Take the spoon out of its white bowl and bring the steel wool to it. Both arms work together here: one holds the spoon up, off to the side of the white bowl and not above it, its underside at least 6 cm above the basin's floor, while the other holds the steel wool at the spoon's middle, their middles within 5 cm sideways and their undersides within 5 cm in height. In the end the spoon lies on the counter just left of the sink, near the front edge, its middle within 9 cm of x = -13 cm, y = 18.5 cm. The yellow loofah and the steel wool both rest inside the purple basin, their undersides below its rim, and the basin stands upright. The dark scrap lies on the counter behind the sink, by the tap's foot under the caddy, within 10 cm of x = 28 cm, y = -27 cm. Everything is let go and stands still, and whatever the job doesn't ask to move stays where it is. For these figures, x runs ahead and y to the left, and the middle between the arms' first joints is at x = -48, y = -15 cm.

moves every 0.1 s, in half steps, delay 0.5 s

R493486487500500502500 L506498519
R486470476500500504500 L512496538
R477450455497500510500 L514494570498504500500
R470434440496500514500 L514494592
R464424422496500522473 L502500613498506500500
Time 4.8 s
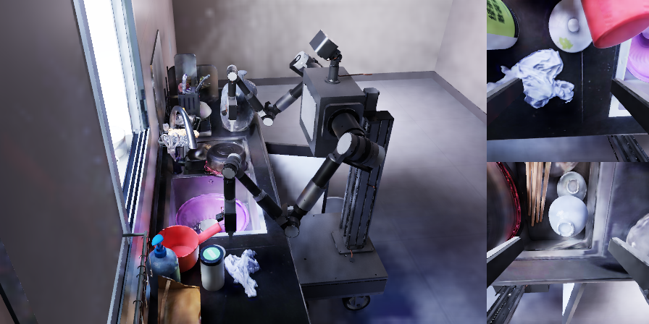C534 R479793763497600503493497600082e529788777 L485792554500600502495498600082e543784554

R460420409495500528473 L488508625498506500500
R461426401496502534491e460470441 L474520624500508502500
R463432397498504538500e472476445 L465530621500512504500
R465436394498504540500 L454544612500516504500
R466438392497506542500 L446554605501518506500e490492503
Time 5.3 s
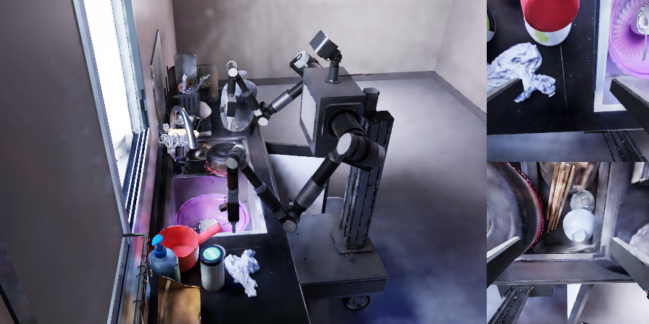C534 R473780750486599501492498600065e521784769 L488791573500600501497499600082e542784564

R468440390497506542500 L445558599501516508500e485490490
R470440390497504542500 L444556592499516508500
R472446388499506544500 L443556594499518508500
R472450386499508544500 L441556594501518508500
R479460397500506540500 L442564590501518508500e468472500
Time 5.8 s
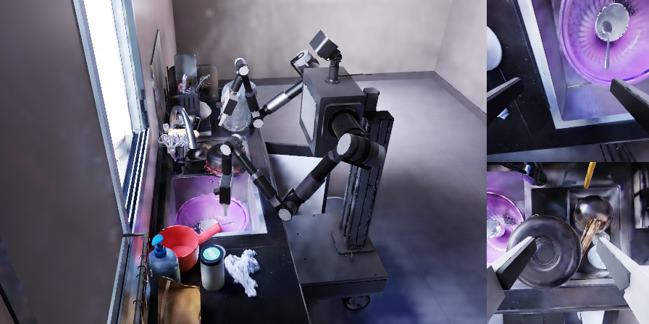C534 R463763722453588499496499600057e515779753 L477800605496600503510498599082e540783577

R482466409502504536500 L444572586501518508500e462468496
R487476434501504526500e494490483 L444584566499518508500
R491484455500504516500 L445596558499518508500
R492490481501502508500 L455592541501516506500
R496498496 L465586526501514506500e478480498
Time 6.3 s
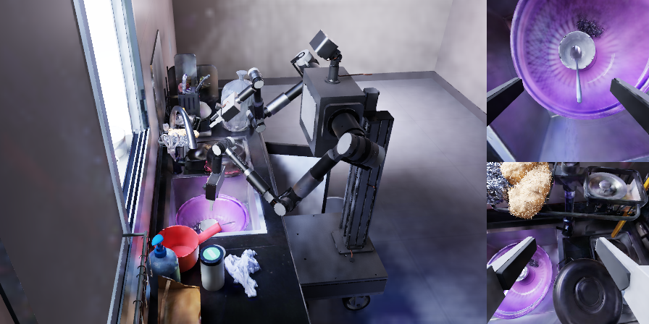C534 R455749693422562501502501600057e516777740 L461816631489599506527497596082e535779580

R496500504 L474566515500510504500e479480490
R496498504 L481546504498506504500
R496498504 L490522503
R498498504 L500506500
hold
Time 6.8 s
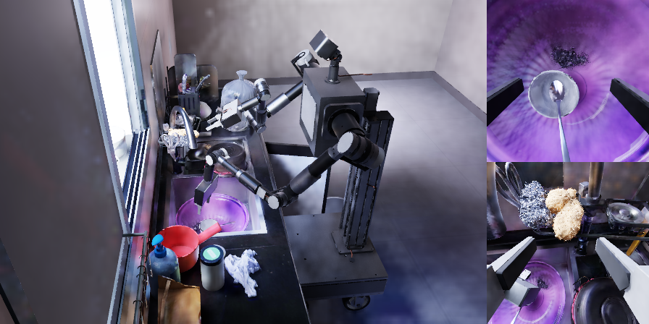C534 R454745682414550502503501600057e516776736 L448839645483598510542498591082e530774583

hold
hold
hold
R480510502495504493500 L498518502500504500500
R461520504489506489500 L496534504500506500500
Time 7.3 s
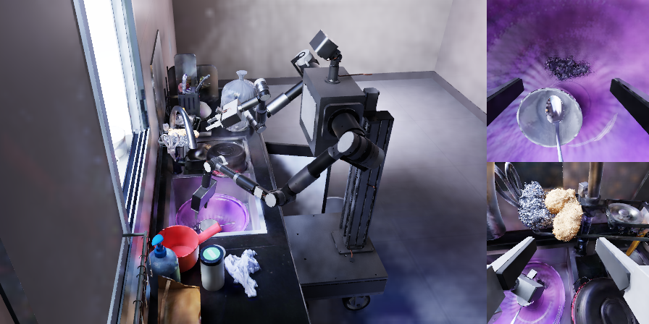C534 R453745682414550503504501600057e515776736 L445845645482598509544500590082e528772582

R445530506486508484500 L496552504500510500500
R433536507484510480500 L493566505500514500500
R441536506489508487500 L494564503498512498500e486480517
R453534503 L494556503498510498500e484478520
R464530502 L492540503498506500500
R470528503e494502519 L498530504
R484514502e492498515 L496524504
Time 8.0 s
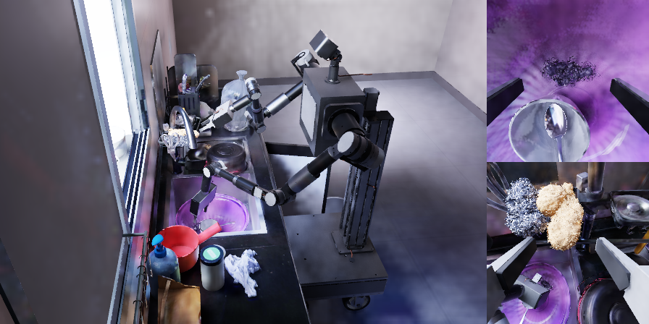C534 R442751683420560502510510599057e515776736 L444856645482598510551500586082e527771584

R496504504 L496524502
R500500500500500500495 L498512502500500500495
R500500500500500500495 L500502502500500500495
R500500500500500500494 L500500500500500500494
R500500500500500500494 L500500500500500500494
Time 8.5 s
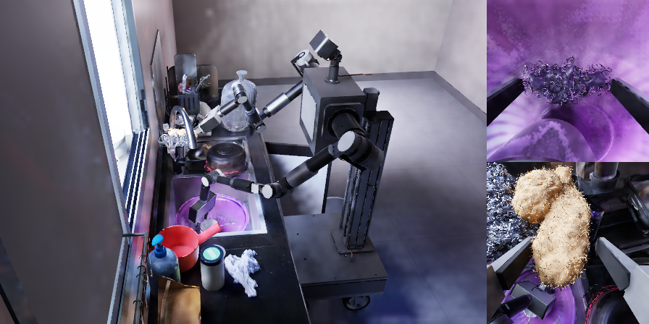C534 R433758684421562503512511599057e515777738 L442867646483598510555501583082e525767590

R500500500500500500494 L500502500500500500494
R500500500500500500494 L500500500500500500494
R500500500500500500494 L500500500500500500494
R500500500500500500494 L500500500500500500494
R500500500500500500494 L500500500500500500494
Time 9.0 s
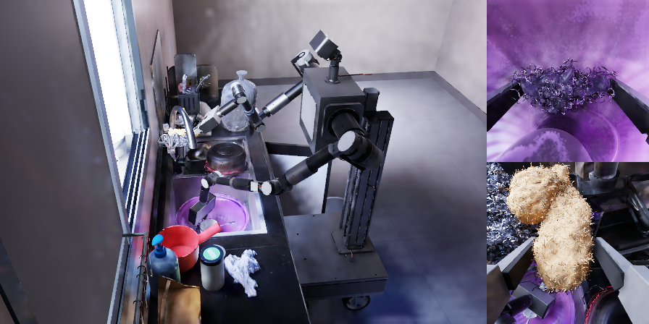C534 R433758684421562503512511599050e515776739 L442868646483598510555501583074e524765592

R500500500500500500494 L500500500500500500494
R500500500500500500494 L500500500500500500495
R500500500500500500494 L500500500500500500495
R500500500500500500495 L500500500500500500507
R500500500500500500495
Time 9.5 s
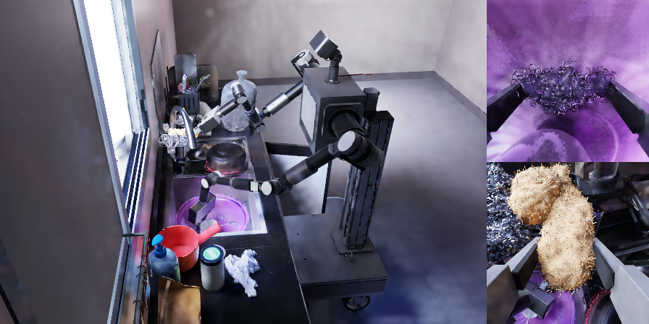C534 R433758684421562503512511599040e515776739 L442868646483598510555501583067e524765592

R500500500500500500507
hold
hold
hold
R506486501 L502480500503496506500
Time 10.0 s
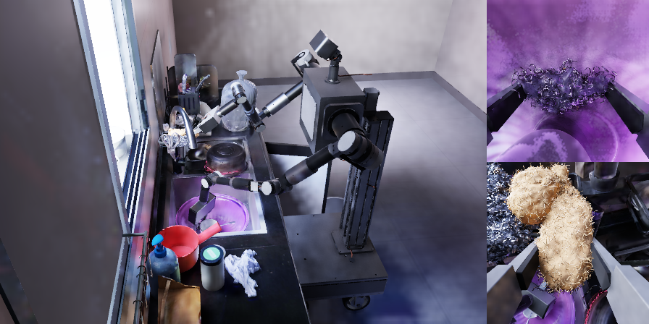C534 R433758684421562503512511599039e515776739 L442868646483598510555501583066e524766591

R512470501 L502458500505492511500
R522462500502498500500 L502438496506486515500
R532464500 L498418500510482519500
R546474499504496500500 L490406503512482523500
R554486500506494499500 L482400502511478525500
R558492500508494499500 L462390512513476532500
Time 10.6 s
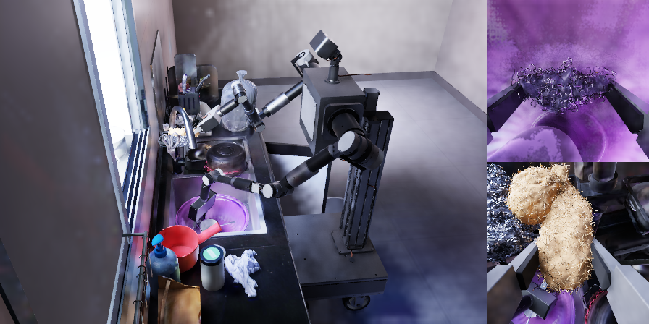C534 R435754684421562503512511599039e514775738 L442861648477597513551501586066e528770586

R558494500508494499500 L450388517514476536500
R558494500506494499500 L434396531515476546500e523518525
R558494500506494499500 L421406544514476554500e523514543
R548494499506496499500 L420424552512480552500
R538494498504496500500 L418434551510482551500
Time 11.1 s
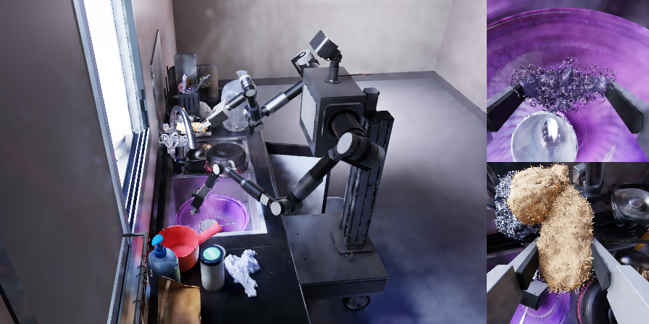C534 R447749685422562503509507599039e513773736 L437837649455588515534502594066e534779578

R520496498 L417464541506490535500
R506500501 L420490531502500518500
L436502515501500512500
L457514509499500506500
L475524505
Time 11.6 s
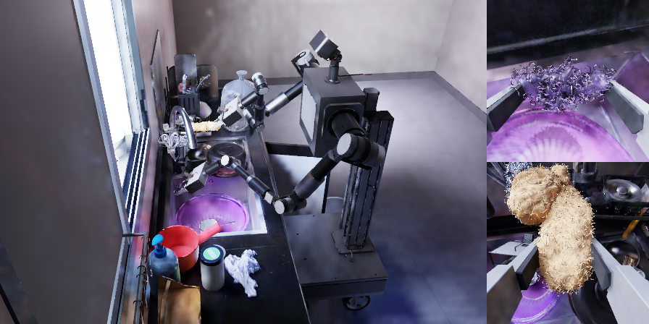C534 R460748685423563503505501600039e514773734 L414814657417554509511501599066e536780584

L486524502
L494514501
Re492494503 L498504500
Re492494503
hold
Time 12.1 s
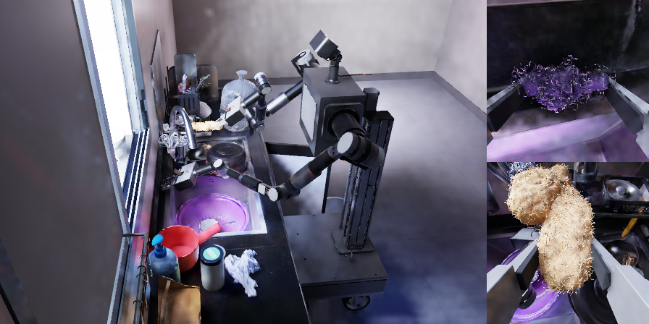C534 R461748685422563503504501600039e514773734 L400816663412546510511501599066e531773593

hold
hold
hold
L500500500500500500516
L500500500500500500516
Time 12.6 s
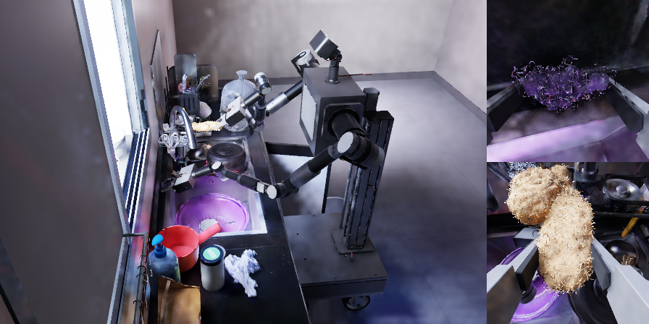C534 R461748685422563503504501600039e513773734 L400818663412546510511501599066e530771594

L500500500500500500505
hold
hold
hold
L516492498
L535482496
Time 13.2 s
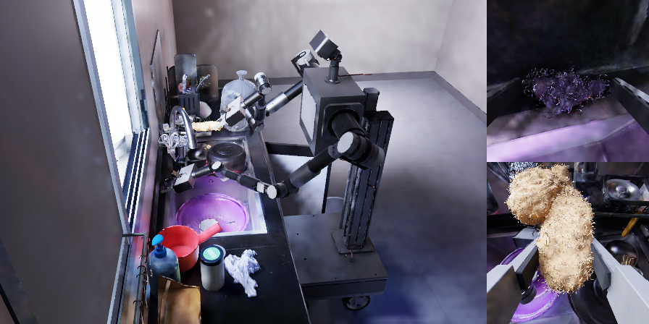C534 R461748685422563503504501600039e513773734 L400818663412546510511501599082e531772594

L562478487500498496500
L583474477501496492500
L597484458501490476500
L605498441500484462500
R519506494500500496500 L602500435503484456500
R538512488501500492500 L599504426501482454500
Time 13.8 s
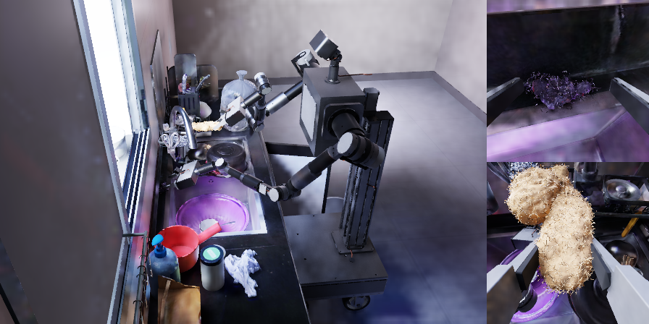C534 R461748685422563503504501600039e513773734 L409812662412547509510500599082e535777591

R553538474499498490500 L593504420501486454495e493500471
R560562462499494488500 L589506419501492454495e485496454
R543594452502490486500 L580502408499500458494
R522614448501486488500e549552530 L579504406501506458494
R513626451503488488500e544548537 L575506404502508460494
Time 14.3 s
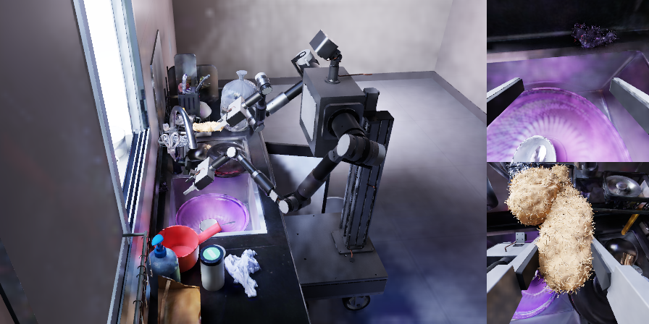C534 R466750683425566503504501600039e516775733 L437812644436577497496500600080e542784584

R507626456505492489500 L573506401502510460494e490496430
R508628461510500483500 L564506410502508464494e487492432
R508630467514508479500 L553502417499506470494
R506628466517516476500 L540502444500506478494
R505628468521520474500 L526502461502504486494
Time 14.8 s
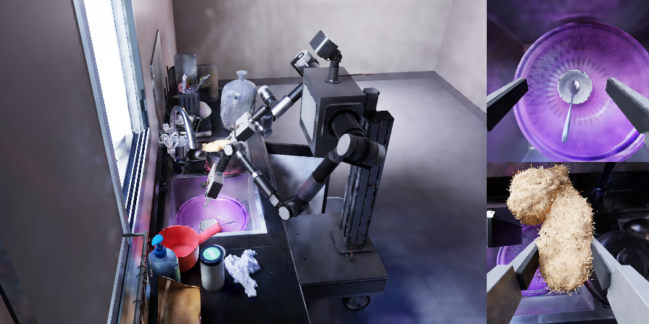C534 R474773672431572497496500600039e526783733 L457814623468595499498501600072e541785576

R503628470521520476500e505482450 L512502479501502492494
R499628474518518480500e499478454 L503500494500500498494
R486624482513512487500 L500498500500500500494
R481624490507508491500 L500500500500500500494
R478612498503504494500 L500500500500500500494
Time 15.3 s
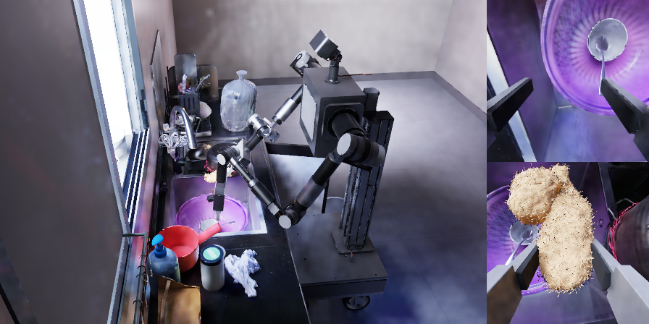C534 R475811662449585515506485599039e534786729 L471815605494600501505499600061e541784565

R478598502 L500500500500500500494e495496489
R486574502e492496501 L500500500500500500494e495496487
R494554501e490496501 L500500498498500500494
R494540501 L500500500500500500494
R500538504 L500500500500500500494
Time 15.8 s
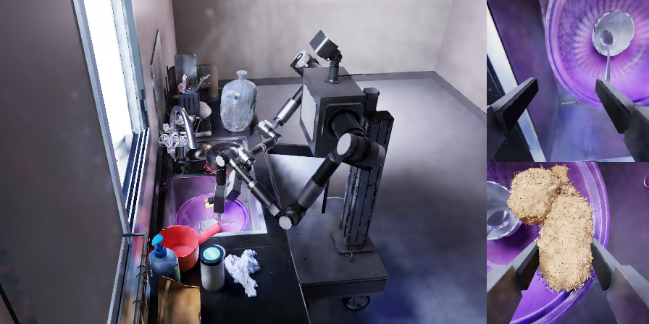C534 R470840658458587526512477597039e536784721 L472815604495600501505499600052e541784563

R502522500 L500500500500500500494
R502506500 L500500500500500500495
hold
hold
hold
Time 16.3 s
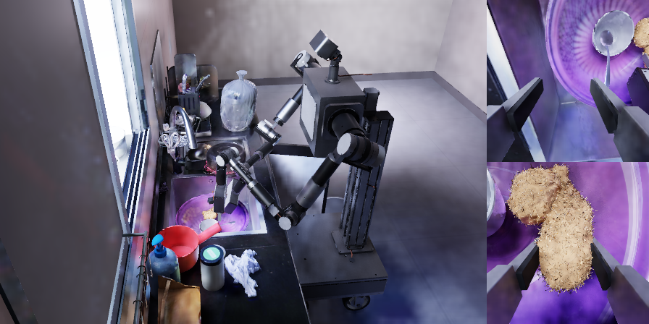C534 R468855658459587526512477597039e536784721 L471815604495600501505499600042e540784563

R498500500502500500520 L500498502
R496500500502498502520 L500496502
R504480498500498502506
R512462497
R520434498
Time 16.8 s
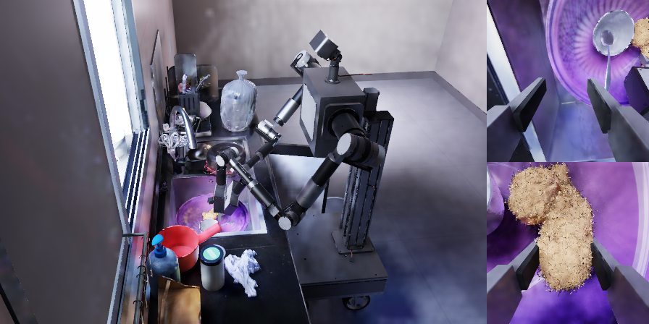C534 R468855658459587526512477597039e536784721 L472815604495600501505500600038e540784562

R526412499
R520390498493490505500
R512376497489482513500e475508548
R498374504479472522500e470516575
R484372502475462529500
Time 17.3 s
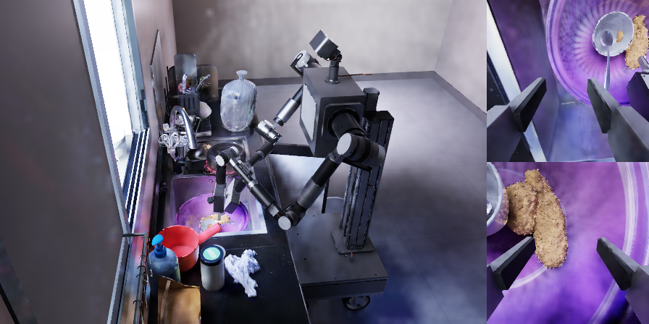C534 R472845658458587526512477596059e535785724 L471814604495600501505500600038e540783562

R478376516475462529518
R476376521477464530518
R470380537485474525505
R467382545490482521500
R465382548492486519500
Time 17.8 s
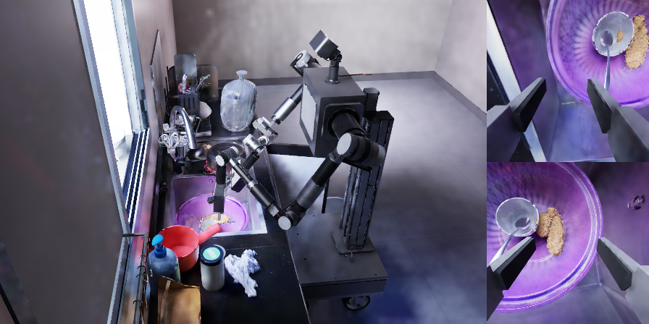C534 R473812657440580500490493599065e529787738 L471814604495600501505500600038e540783562

R464384552494488517500 Le495496491
R464382552496488516500e466476535 L504512517498502496500e492494503
R464382552496488516500e468474533 L507526531497504492500
R447388539494488515500 L512546554498506484500
R428392528494490515500 L516556576498508480500
